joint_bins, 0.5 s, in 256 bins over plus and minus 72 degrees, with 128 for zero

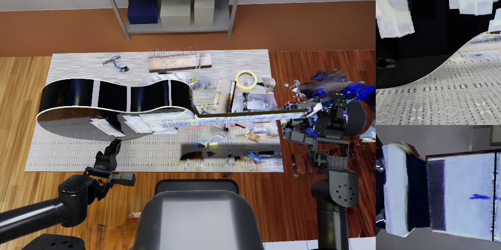R joints -154 -156 162 -114 62 2 -6, 470 -445 235, 98 -14 16, -16 5 99, 74. L joints -34 85 -98 -129 -11 40 31, 360 321 55, 89 -16 -43, -42 8 -90, 0. Camera 154 -4 901, 31 4 -95, 1 -100 -4

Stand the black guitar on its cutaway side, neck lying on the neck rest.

119 127 131 135 130 127 130 83 125 125 130 132 129 126 124 0
